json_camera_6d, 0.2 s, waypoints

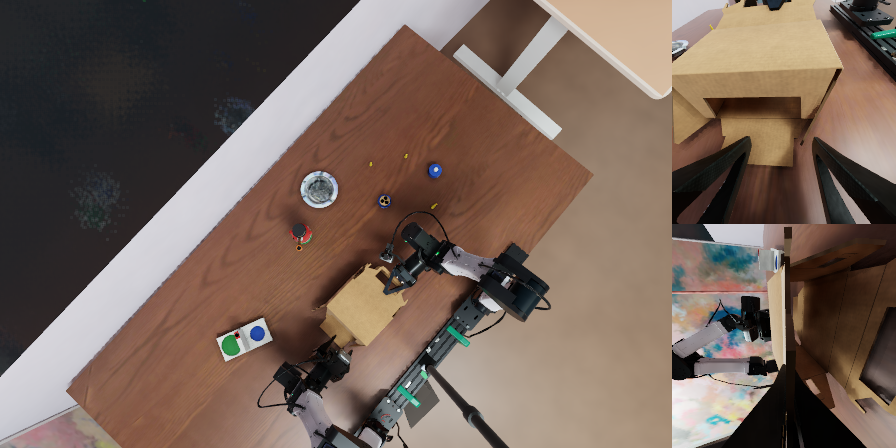R 150 191 1235, -71 68 19, 21 -6 98, 3. L 16 362 1263, 55 -57 61, 73 68 -2, 61. Camera 1345, -1 -13 -99
{"right": {"position": [0.150, 0.191, 1.235], "rotation": [-0.677, -0.729, 0.098, 0.207, -0.060, 0.977], "gripper": 0.003}, "left": {"position": [0.016, 0.362, 1.263], "rotation": [0.402, -0.454, -0.795, 0.731, 0.683, -0.021], "gripper": 0.061}}

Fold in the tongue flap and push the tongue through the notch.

{"right": {"position": [0.149, 0.191, 1.235], "rotation": [-0.676, -0.730, 0.097, 0.206, -0.062, 0.976], "gripper": 0.000}, "left": {"position": [0.021, 0.348, 1.274], "rotation": [0.359, -0.503, -0.786, 0.739, 0.667, -0.089], "gripper": 0.060}}
